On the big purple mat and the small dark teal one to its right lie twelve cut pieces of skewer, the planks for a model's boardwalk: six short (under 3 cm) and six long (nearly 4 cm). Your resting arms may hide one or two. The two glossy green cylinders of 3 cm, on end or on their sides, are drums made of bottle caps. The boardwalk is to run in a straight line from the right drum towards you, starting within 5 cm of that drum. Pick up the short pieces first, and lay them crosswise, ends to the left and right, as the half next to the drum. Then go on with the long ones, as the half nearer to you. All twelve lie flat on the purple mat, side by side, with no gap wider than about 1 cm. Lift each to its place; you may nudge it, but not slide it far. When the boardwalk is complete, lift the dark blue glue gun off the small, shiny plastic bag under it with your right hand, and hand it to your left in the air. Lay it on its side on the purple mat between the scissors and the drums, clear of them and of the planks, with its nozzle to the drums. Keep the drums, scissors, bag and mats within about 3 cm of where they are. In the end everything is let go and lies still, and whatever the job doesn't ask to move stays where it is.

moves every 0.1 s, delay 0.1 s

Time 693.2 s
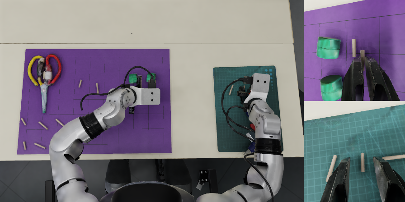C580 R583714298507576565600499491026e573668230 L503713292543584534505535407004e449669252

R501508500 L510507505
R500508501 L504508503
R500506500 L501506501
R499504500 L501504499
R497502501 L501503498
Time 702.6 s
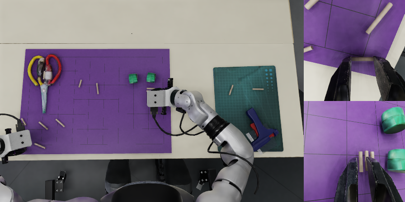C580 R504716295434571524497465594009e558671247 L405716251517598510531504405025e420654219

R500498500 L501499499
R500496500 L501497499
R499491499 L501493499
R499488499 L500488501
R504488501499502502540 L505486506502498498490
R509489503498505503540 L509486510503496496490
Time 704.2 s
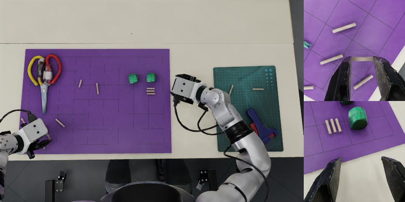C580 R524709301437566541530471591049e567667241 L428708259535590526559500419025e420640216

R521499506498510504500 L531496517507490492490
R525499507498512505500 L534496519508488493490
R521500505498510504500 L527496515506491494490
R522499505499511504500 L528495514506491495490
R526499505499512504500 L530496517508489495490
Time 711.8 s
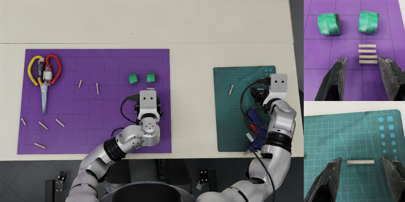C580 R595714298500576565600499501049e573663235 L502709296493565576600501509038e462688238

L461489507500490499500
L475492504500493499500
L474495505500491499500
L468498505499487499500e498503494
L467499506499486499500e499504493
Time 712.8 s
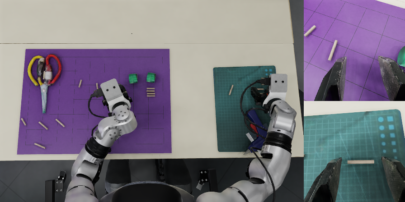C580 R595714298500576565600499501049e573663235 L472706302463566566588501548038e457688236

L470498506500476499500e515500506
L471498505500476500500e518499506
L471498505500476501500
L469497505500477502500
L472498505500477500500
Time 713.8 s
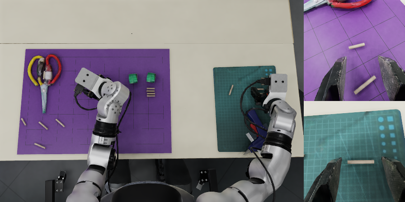C580 R595714298500576565600499501049e573663235 L448708306432568527538502592038e467684244

L491502503501491501500
L493501504501493501500
L493501505501493501500
L495500504501495501500
L494499503501495501500e506492507
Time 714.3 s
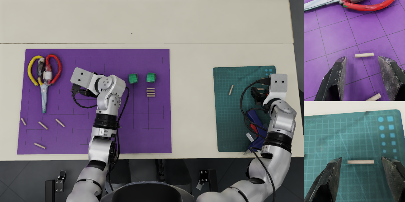C580 R595714298500576565600499501049e573663235 L443711306429568516524503597038e469680248

L494499504502494501500e506490508
L493499505502494501500
L494498504501496502500
L497496504
L499495504
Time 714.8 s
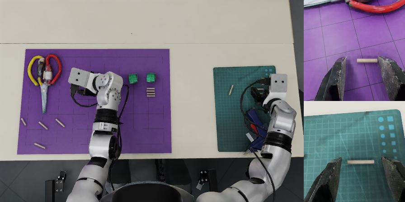C580 R595714298500576565600499501049e573663235 L440713306428569510516503599038e470677250

L500494504
L500494504
L500494504
L500495504
L500495503
L500497503
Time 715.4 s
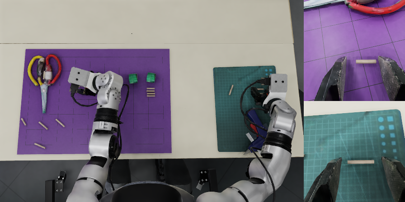C580 R595714298500576565600499501049e573663235 L440712306427568510516502599038e470676251

L500498502
hold
hold
hold
L500504500
L500507501
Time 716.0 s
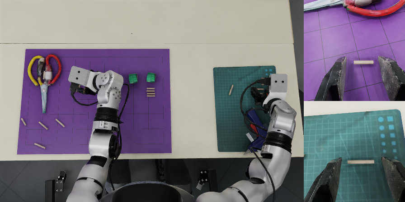C580 R595714298500576565600499501049e573663235 L440712307427568511516502599038e470676251

L500508501
L500507501500499499500
L500505500
L500504499
L500503499
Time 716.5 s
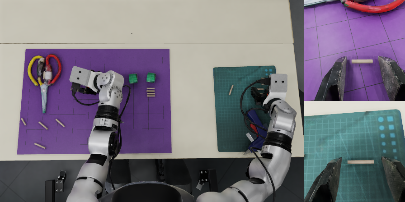C580 R595714298500576565600499501049e573663235 L440714307427567511516502599038e470674253

hold
L501502499
hold
L500501499500499500474
L500501499500500500474
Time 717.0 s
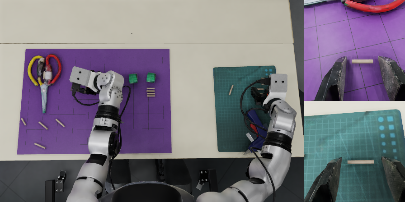C580 R595714298500576565600499501049e573663235 L440714308427567511516501599033e470674253

L500501499500500500485
L501500500500500500489
L501501499499500500489
L501501499499500500489
L500499499
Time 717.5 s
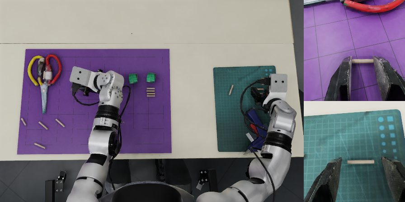C580 R595714298500576565600499501049e573663235 L440714308427567511516501599025e470674253

L500497499
L500493500
L501489501
L503490502501502500490
L504492502501504500490
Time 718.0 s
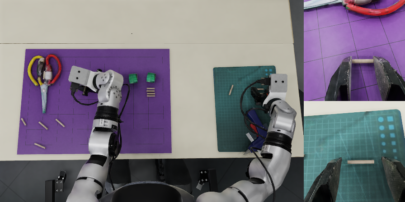C580 R595714298500576565600499501049e573663235 L440712307427568510516502599025e470675252

L507492503500508499490
L509491504500510499490
L512488505501514499490e509511489
L514487505501516499490e511511489
L514485504501518500490
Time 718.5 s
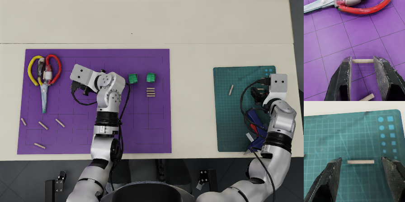C580 R595714298500576565600499501049e573663235 L445709308430569520529502596025e471679248

L513484505500519500490
L518486505500521499490
L523488506500523498490
Re500500500 L517493504501516499490e503504494
L518495504501516499490e502504495
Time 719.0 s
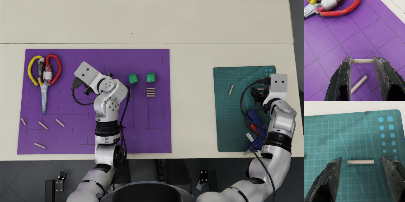C580 R595714298500576565600499501049e573663235 L452703310439570538554502584025e473683244

L519496503500518499490
Re500500500 L513497502500514500490e496504496
L517496502500516499490
L521497502500519499490
Re500500500 L518498501500515499490e498503497
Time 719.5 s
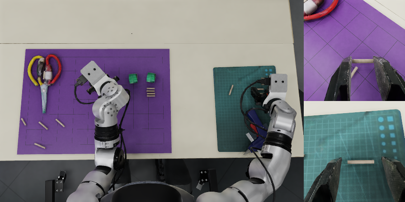C580 R595714298500576565600499501049e573663235 L459702310449570550571502570025e472684243

L519498501501516500490
L523498500501518499490
Re500500500 L519499500500514499490e496503497
L521498498500515499490
L525500497501518499490
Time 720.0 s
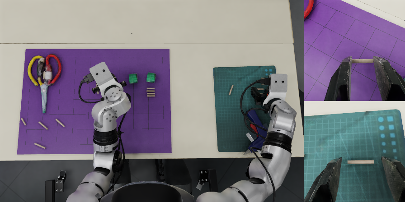C580 R595714298500576565600499501049e573663235 L467701310461570560585501553025e471686241

Re500500500 L521500497501515499490e496504495
L525500496502516500490
L531500493502519500490
Re500500500 L524501494501514499490e496504494
L527501491503514499490
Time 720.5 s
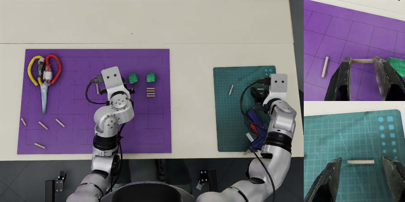C580 R595714298500576565600499501049e573663235 L477700308475568569595502532025e470687239

L534504487504516499490
L531503488504514499490
L532502487505512499490
L533504483506511499490
L529504483505510499490
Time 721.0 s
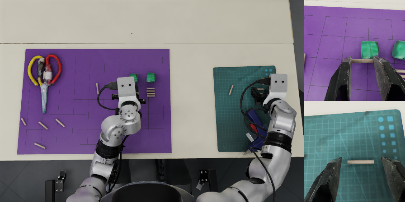C580 R595714298500576565600499501049e573663235 L489702302489564576599501513025e468690234

L528505485506508499490
L524509486505506499490
L522511486505505499490
L516506491504504499490
L512507493503502499490
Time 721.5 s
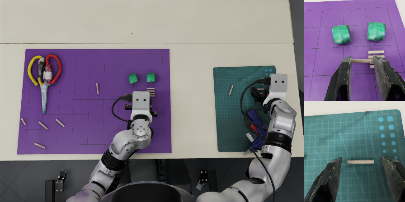C580 R595714298500576565600499501049e573663235 L500705296497558581600501502025e468693228

L510509493501502499490
L509511493
L507509494501501499490
L506509494
L507508494501501498490
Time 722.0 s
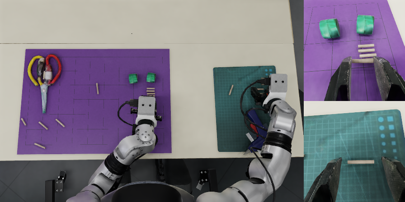C580 R595714298500576565600499501049e573663235 L504708293500556583600501499025e467693225

L506508495
L506507495
L504505496
L502504496
L501503497
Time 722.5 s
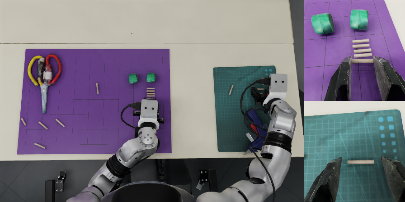C580 R595714298500576565600499501049e573663235 L506710292501554584600501498025e467694224

L501503497
L501502498
L501502498
L500502499
hold
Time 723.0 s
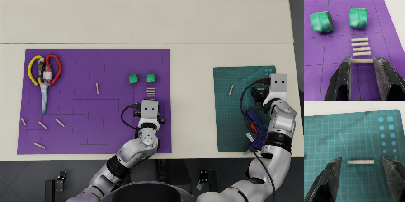C580 R595714298500576565600499501049e573663235 L506710292501555584600500499025e467694224

hold
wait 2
L501504503
L501508507
L501508507
L500504506
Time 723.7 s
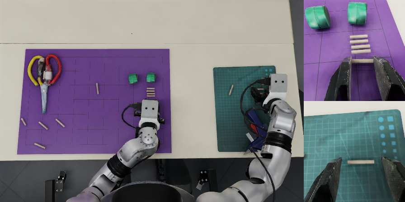C580 R595714298500576565600499501049e573663235 L506713292502556583600500498025e467694224

L500501504
L500500503
hold
hold
hold
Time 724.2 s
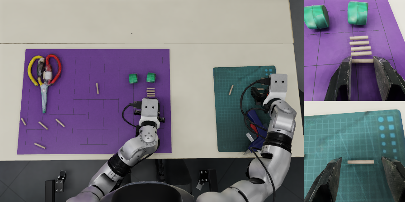C580 R595714298500576565600499501049e573663235 L506713293502555583600499499025e467694224

hold
L500500501501501501514
L500500500501501501509
hold
hold
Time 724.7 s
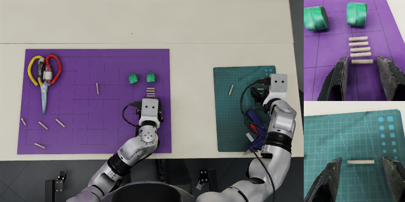C580 R595714298500576565600499501049e573663235 L507713293502555584600499498034e467694224

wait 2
L499498500
L499496500
L500492500
L502488500
L495485501499499499492
L487484502499497498492
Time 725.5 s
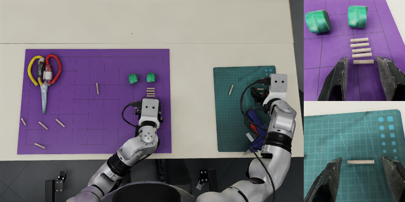C580 R595714298500576565600499501049e573663235 L506712293501555584600501497032e467694225

L475484502498495498500
L466485503498494499500
L466487502497494499500
L464492501497493498500
L462497500496493498500
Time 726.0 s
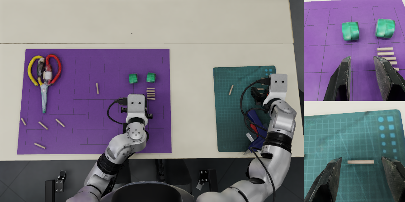C580 R595714298500576565600499501049e573663235 L494706295495557582600501505027e464694225

L458499500496492498500
L459499499496492498500
L458499499497492498500
L459499498497492498500
L458499497497492498500
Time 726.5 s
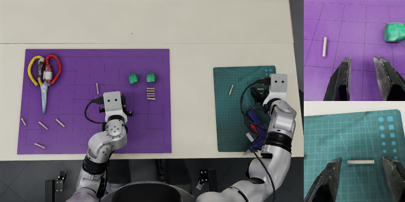C580 R595714298500576565600499501049e573663235 L476705295486561578599502517027e458693224

L458499496497492497500
L458499495497492497500
L459499494497492497500
L459499493497492498500
L458500492497493498500
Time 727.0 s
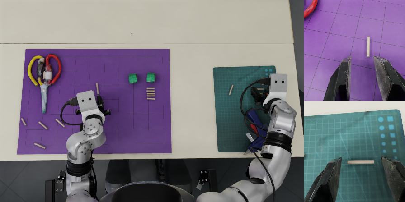C580 R595714298500576565600499501049e573663235 L457705294477565572596501529027e451692222

L458501490496492497500
L458501489496492497500
L458500488497492497500
L458500487497492497500
L458500486498492497500
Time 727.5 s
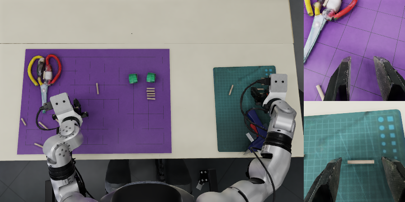C580 R595714298500576565600499501049e573663235 L436706290470570565591502540027e443689219

L459500486498492497500e475486486
L458499484498492497500e475484485
L460498485498492496500
L461498485499491496500
L458499484499491497500
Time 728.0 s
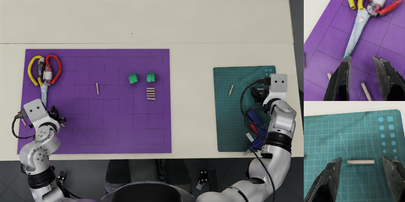C580 R595714298500576565600499501049e573663235 L419707284465574558587502549027e434684214

L460500484499491498500
L462499486499492499500
L471498490500494499500
L476500492501494499500
L480502493501495499500
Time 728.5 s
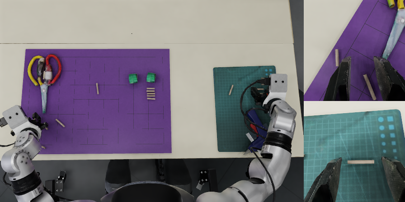C580 R595714298500576565600499501049e573663235 L408709279464577553583501556027e430680212

L480502493501495500500
L482501494501496501500
L485500495501497501500
L486500496500497501500
L486499496500497501500
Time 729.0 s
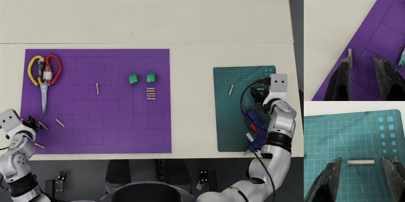C580 R595714298500576565600499501049e573663235 L403711277463577551581500559027e429679210

L486500495500497501500
L488498496
L490497497
L492496498
L493495498
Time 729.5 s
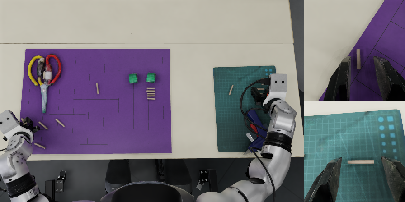C580 R595714298500576565600499501049e573663235 L400713276462578550580501560027e429678210

L493495499
L493495499
L494496499
L496497499
L498498499
